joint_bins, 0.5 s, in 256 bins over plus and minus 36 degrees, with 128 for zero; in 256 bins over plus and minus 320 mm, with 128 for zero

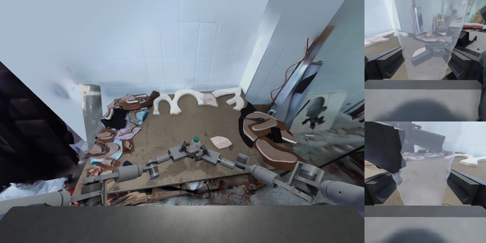R joints 118 -77 -130 -40 -15 -35 43, 588 -88 137, 52 83 -21, 84 -54 0, 74. L joints 60 103 -35 -30 -18 -26 -6, 584 -102 181, 46 -86 -21, -88 -47 0, 69. Torso joints 381. Base. Camera 106 2 969, 69 -1 -73, 0 -100 0

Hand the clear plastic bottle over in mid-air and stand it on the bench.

127 126 130 129 129 128 123 208 128 128 128 128 128 128 128 219 128 128 128 128
